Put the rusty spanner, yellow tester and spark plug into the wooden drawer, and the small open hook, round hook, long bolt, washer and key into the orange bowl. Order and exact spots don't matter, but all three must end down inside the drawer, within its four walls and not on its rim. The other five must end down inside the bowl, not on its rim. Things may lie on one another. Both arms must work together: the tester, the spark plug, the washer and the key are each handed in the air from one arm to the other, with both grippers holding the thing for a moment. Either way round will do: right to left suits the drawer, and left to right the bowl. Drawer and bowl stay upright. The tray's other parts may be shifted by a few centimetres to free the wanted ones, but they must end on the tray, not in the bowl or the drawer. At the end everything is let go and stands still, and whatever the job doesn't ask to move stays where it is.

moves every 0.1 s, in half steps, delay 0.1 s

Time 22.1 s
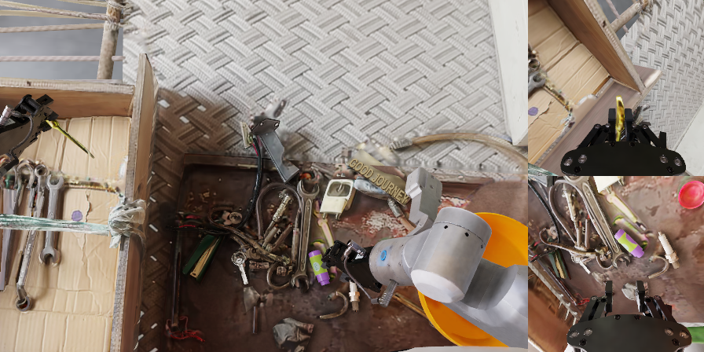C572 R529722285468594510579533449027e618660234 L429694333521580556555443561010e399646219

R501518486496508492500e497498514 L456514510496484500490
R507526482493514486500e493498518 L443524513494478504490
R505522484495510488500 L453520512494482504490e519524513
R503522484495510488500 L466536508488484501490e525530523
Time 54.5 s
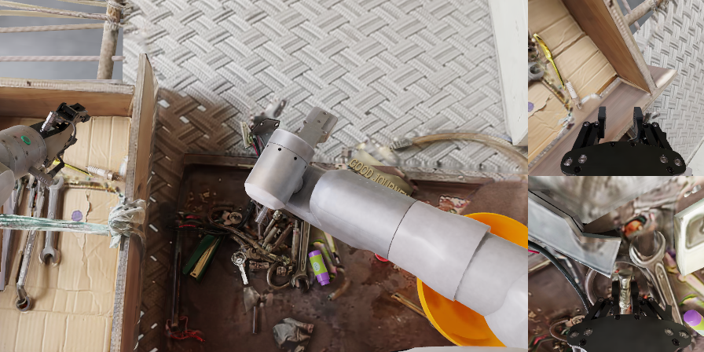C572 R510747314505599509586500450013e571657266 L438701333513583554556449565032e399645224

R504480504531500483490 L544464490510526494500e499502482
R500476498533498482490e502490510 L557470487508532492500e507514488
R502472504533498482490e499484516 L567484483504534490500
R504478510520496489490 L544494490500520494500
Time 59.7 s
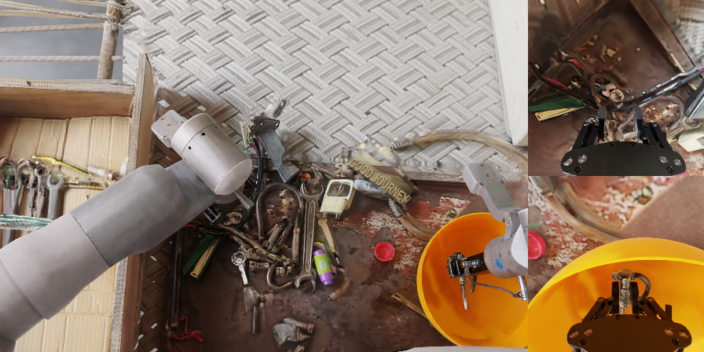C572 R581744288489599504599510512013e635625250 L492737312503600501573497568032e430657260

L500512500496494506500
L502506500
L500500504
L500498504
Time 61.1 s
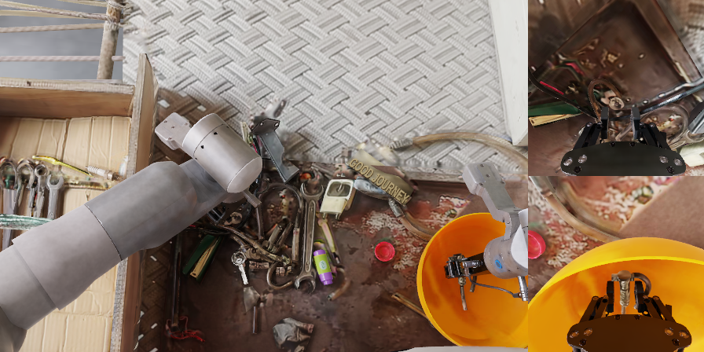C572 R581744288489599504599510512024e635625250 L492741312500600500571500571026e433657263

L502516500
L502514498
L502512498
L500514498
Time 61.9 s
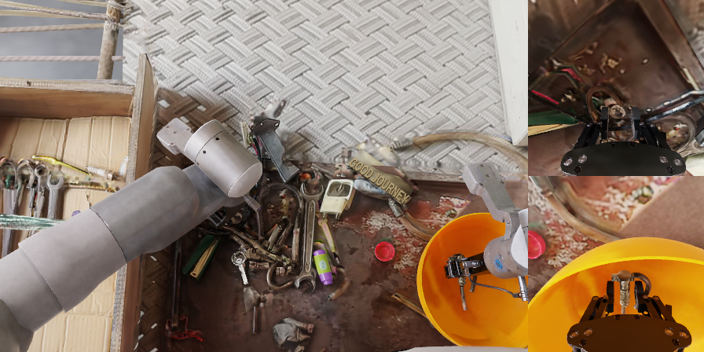C572 R581744288489599504599510512024e635625250 L492745312499600500571500571026e434658262

L501502488
L500502494
L498504498
L498508498
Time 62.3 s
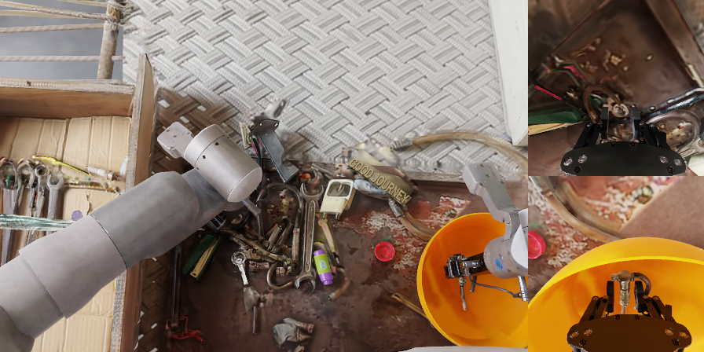C572 R581744288489599504599510512024e635625250 L492745311500600500571500570026e434659261

L498510500
L500510500
L500508500
L500508500
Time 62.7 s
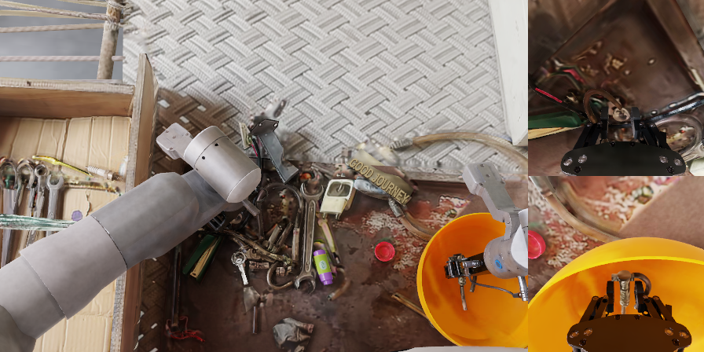C572 R581744288489599504599510512024e635625250 L491747311500600500571500571026e435659260

L500506500
L502504498
hold
hold
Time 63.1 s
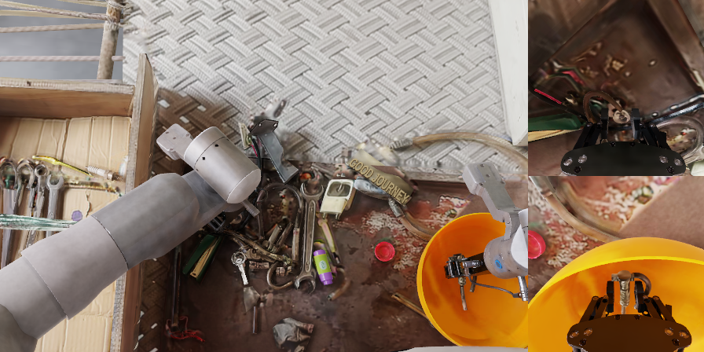C572 R581744288489599504599510512024e635625250 L491748311500600500571500571026e435660260

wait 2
L500500500500500500495
L500502500500500500495
L500502500500500500493
L500502500500500500493
L500502500500500500493
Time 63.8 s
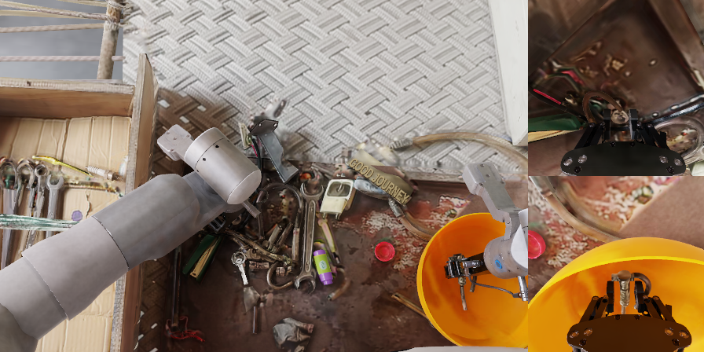C572 R581744288489599504599510512024e635625250 L491748311500600500571500571020e435660260

L500500500500500500493
L500500500500500500495
L500500500500500500506
hold
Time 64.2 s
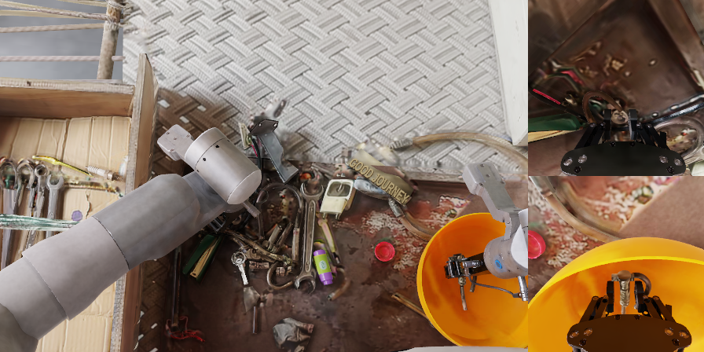C572 R581744288489599504599510512024e635625250 L492748311500600500571500571020e435660260

L500502500
L500504500
L500506500
L500500500
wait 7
R500500500500500500514 L502492500500500500490
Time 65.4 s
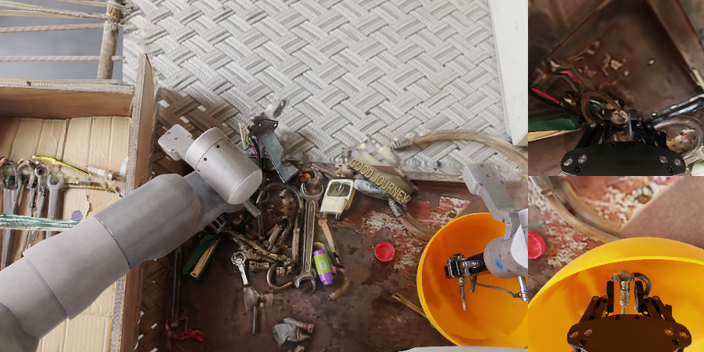C572 R581744288489599504599510512024e635625250 L492748311500600500571500570020e435660260

R500500500500500500514 L502482498
R500484500506496506509 L504456500
R500470500511490514500 L506434504
R506472500511492512500 L506442508
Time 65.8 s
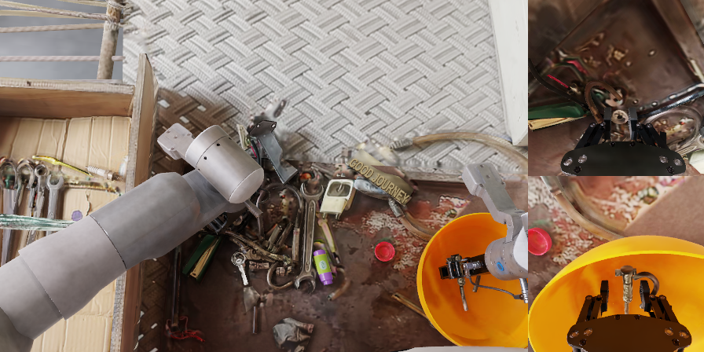C572 R580742288486599506598513516037e636624248 L493743310500600499571501571020e433659261

R506460500515490513500 L516446503507506486490
R500444500519484521500 L528442495511510473490
R506436500521482525500 L533440488512512467490
R506436500521482525500 L535444484512512465490e456508452
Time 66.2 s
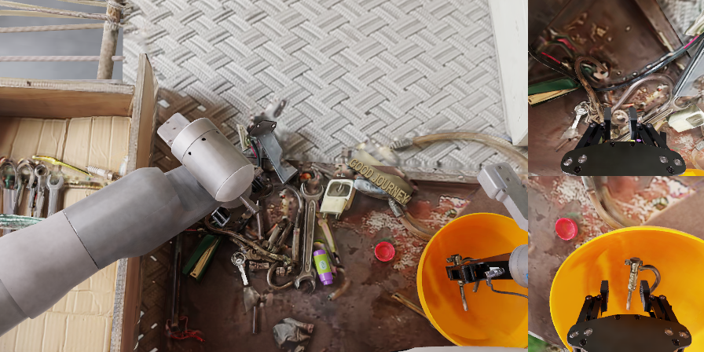C572 R579733287471595515593524528037e642618238 L498731309513599504573487567020e426655260

R502440500521482525500 L535446482510512463490e464512448
R496442504523482525500 L537448480510512463490
R490446504523482523500 L535448482510510465490
R484448505521482523500 L533448484510510465490
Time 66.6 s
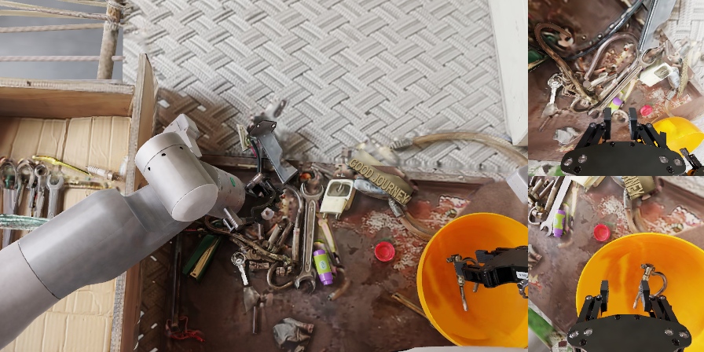C572 R578722288453585523583534544037e646612226 L505720307537593509573465559020e419655252

R476454507521482525500 L529452487510512465490e483518447
R472458509521482525500 L527454487510512465490e493526440
R466462508521482523500 L531458483510510463490
R460466508521480523500 L527460483510512465490
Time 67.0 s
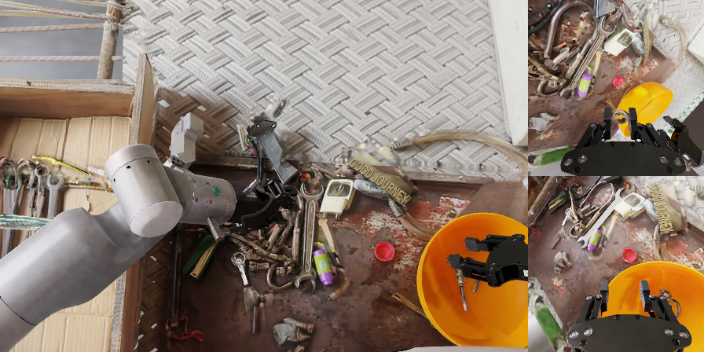C572 R571710289433568528567540563037e646610223 L514708303563577512564440547020e414658241

R454468508521480525500 L521462487510512465490
R452470508521480525500 L520464491510510465490e508522456
R450470508521480523500 L516470491510510465490e516528455
R450470508521480523500 L520470491508510464490
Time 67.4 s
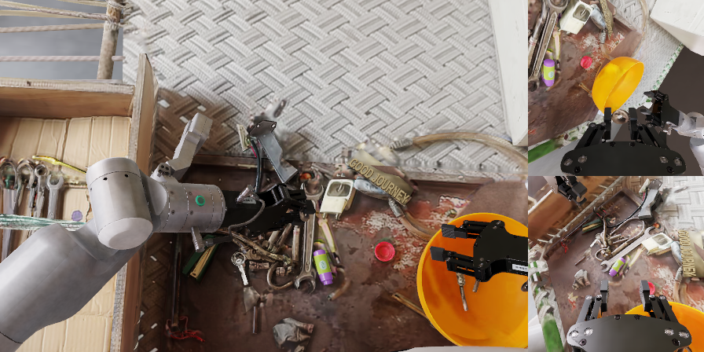C572 R562703291419552528551539576037e646612226 L518700301579560512553423537020e412659235

R450470508521478525500 L514472493508512466490
R450470510521478525500 L514472495510512465490
R449468512521480525500e484540533 L514474495510510465490e527524487
R449468512521480525500e482544533 L516472495510510465490e532526491
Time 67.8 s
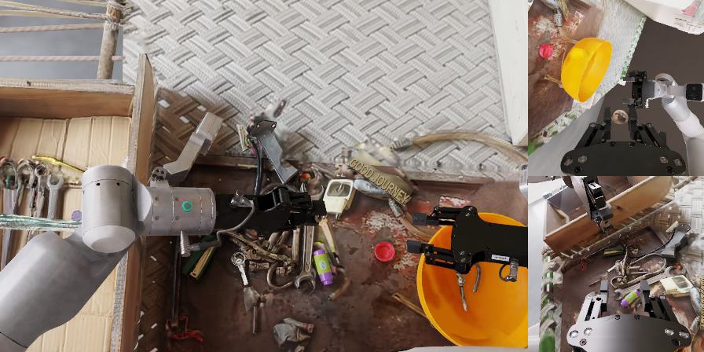C572 R550695293406529520529532590037e643618235 L522692299594533507530408525020e416662231

R448470508521480525500 L516472495510510463490
R448468510521480525500 L516472495510510463490
R449470512519482521500 L514478497507508472490e521510515
R450476510517486517500 L510482500505506480490e505498524
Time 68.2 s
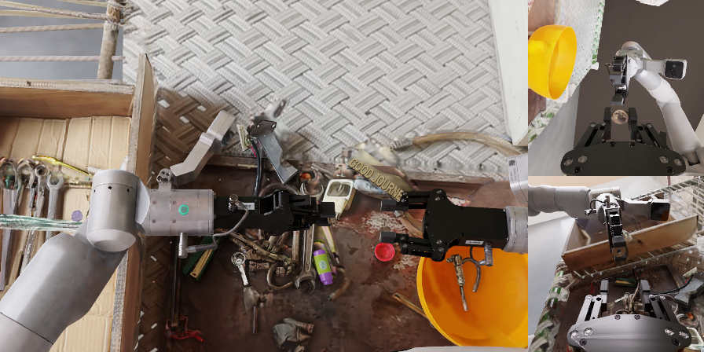C572 R540688295401509508510521597037e638626243 L526686297600507501507401516020e422667230

R468484505511492512500 L502492502504504492490
R472494503504496506500
R470498503502498504500
R468496503 Le477480523
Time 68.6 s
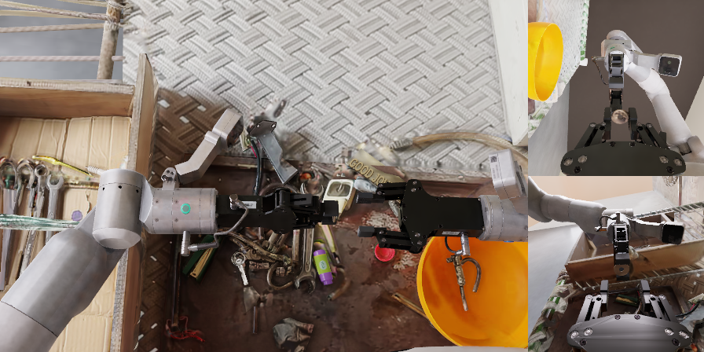C572 R532685296400501503503516599037e634630248 L526685297600501499501401514020e422667232

R476498503502498502500 Le471474527
R486498501 L496504500
R488498501
R488500503
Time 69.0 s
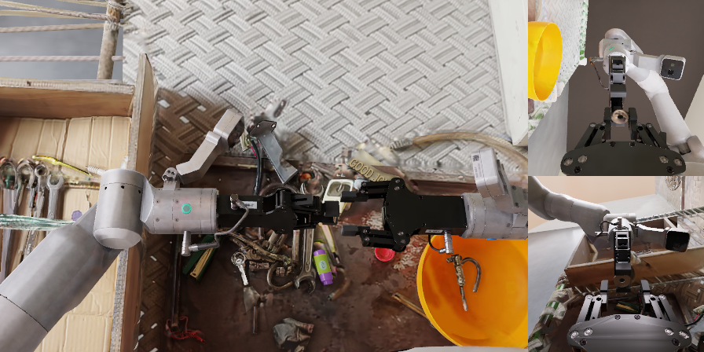C572 R528685296400500502502515599037e632632250 L527685297600500498501401514020e419664235

R484498501 Le483482521
R484500501 Le479476525
R484500501
R490500500
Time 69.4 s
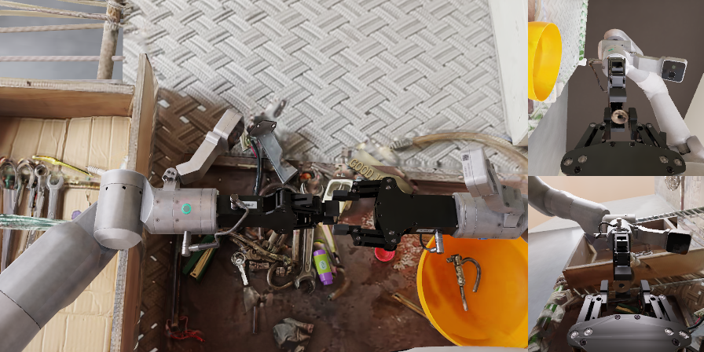C572 R525685297400500502502515599037e631632251 L527685297600500499500401514020e417661238

R498498500
Le496494508
Le496494508
hold
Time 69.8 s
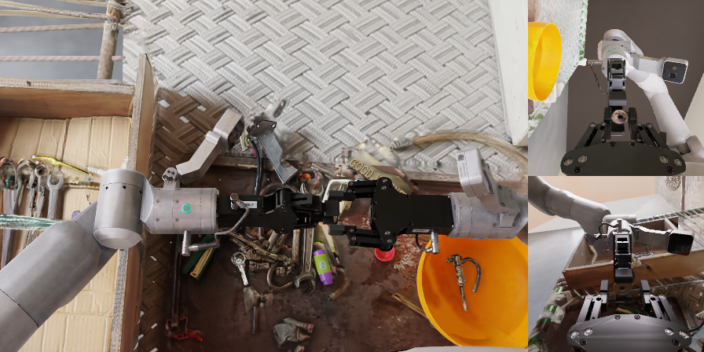C572 R524685297400500502502515599037e631633251 L527685297600500499500401514020e416660238

hold
hold
R496496498
R494494496
R496496498
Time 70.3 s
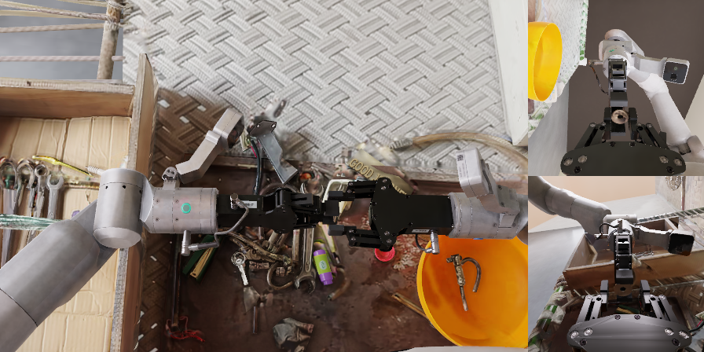C572 R524684296400500502502515599037e631632251 L526685297600500498501401514020e416660239

hold
hold
hold
R500500500500500500463
R500500500500500500463
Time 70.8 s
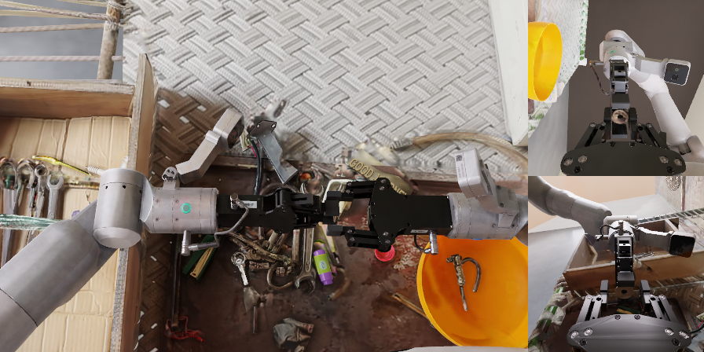C572 R523684296400500502502514599031e631632251 L526685297600500498501401514020e416660239

R500500500500500500476
R500500502500500500481
R500500502500500500481
R500500502500500500481
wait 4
L500500500500502500520
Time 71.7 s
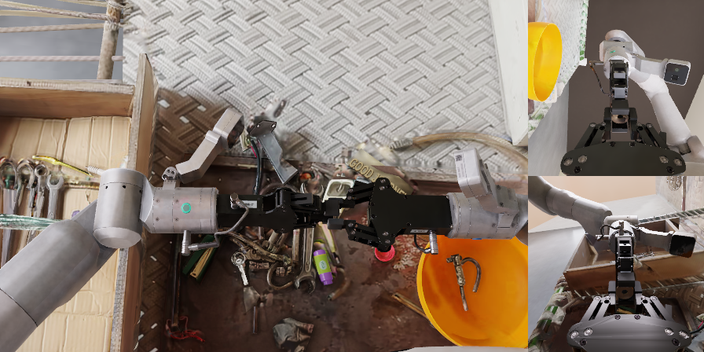C572 R523684296400500502502514599020e631632251 L526685297600500499501401514020e416660239

L500500500500502500520
L502502500500500500515
hold
hold
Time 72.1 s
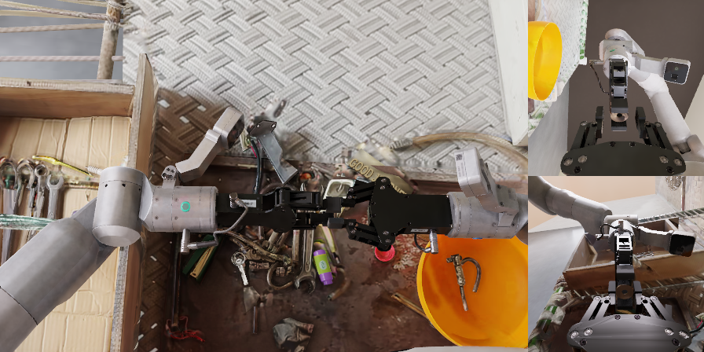C572 R524684296400500502502514599020e631632251 L526684297600500498501401514038e416660239

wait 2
R504500498 L474500499
R508500498 L446500501
R536506496498502494490 L444514501500498510500
R562512495495504488490 L456524500499498518500
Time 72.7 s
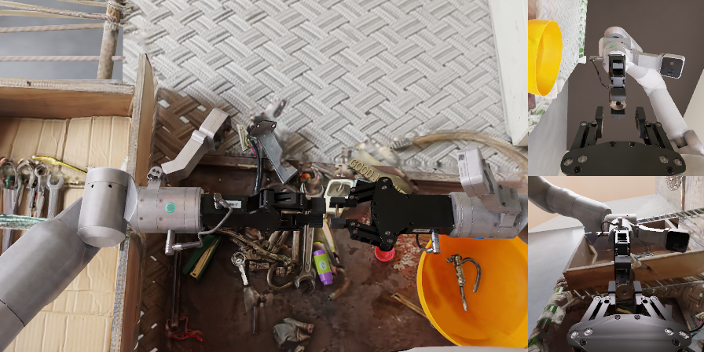C572 R524684296400500502502514599020e631632251 L522684297600500498500401514038e414659238

R566512495493506488490 L466520498499498516500e464462504
R564518491491508482490 L476526495499498522500e466460508
R566524489487510475490 L482534493499498530500
R556520491489508478490 L488524493499500522500
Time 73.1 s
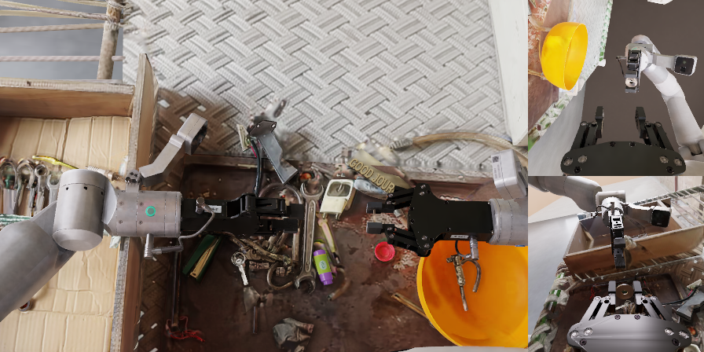C572 R536687295401510506508519598020e637627245 L515690297599513499513402516038e407652238

R554518491491508478490 L488526493499500522500
R564524489489510474490 L488534495499498530500
R556518491489510478490 L488526495499498524500
R554518491489510478490 L488524493499498522500
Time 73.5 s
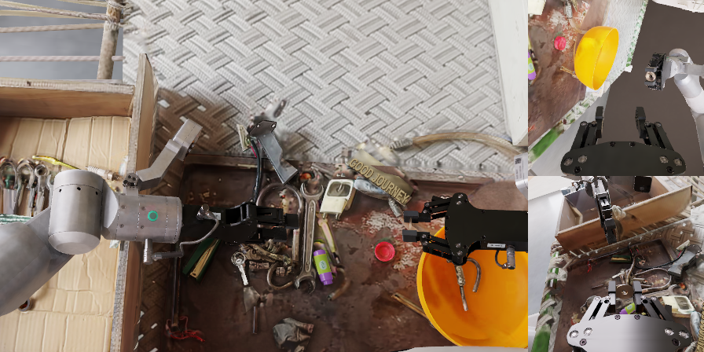C572 R549692294405529512520526595020e642619236 L512697295594534500533407517038e403648237

R562522489489510474490 L486534493499498528500
R556518491491508480490 L490526492499498524500
R554518491489508480490 L490524494499498524500
R563524487487510475490 L488532493499498528500
